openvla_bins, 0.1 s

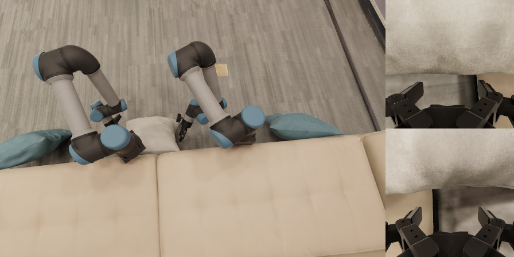R -91 67 1455, -39 82 42, -2 -46 89, 85. L -514 73 1456, 42 80 43, 3 47 -88, 85. Camera 1534, 0 -30 -95

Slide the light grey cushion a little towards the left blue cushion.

130 129 128 128 128 127 255 130 130 127 128 128 127 255
